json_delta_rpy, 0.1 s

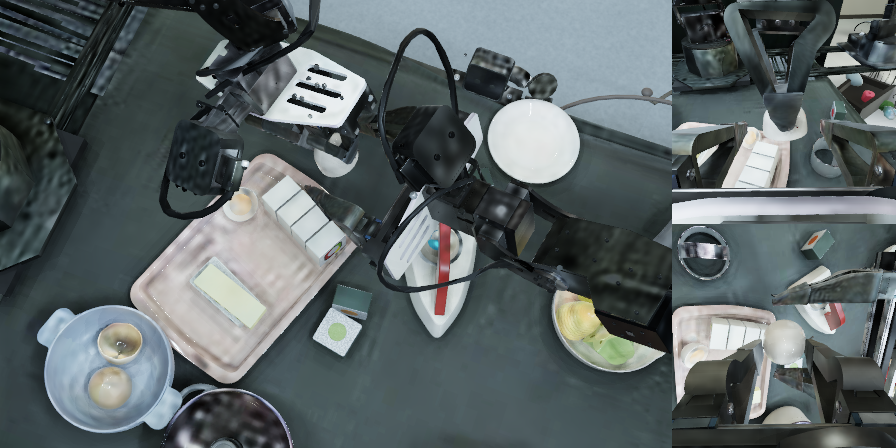R -119 -110 159, 7 39 -92, 19 90 40, 35. L -119 -101 143, -20 -93 -31, -98 21 2, 66. Camera 129 -5 770, -29 -11 -95, -35 94 -1

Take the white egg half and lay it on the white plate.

{"right": {"position": {"x": 0.0, "y": -0.6, "z": -0.3}, "grip": 0.36}, "left": {"position": {"x": 0.0, "y": 0.0, "z": -0.4}}}
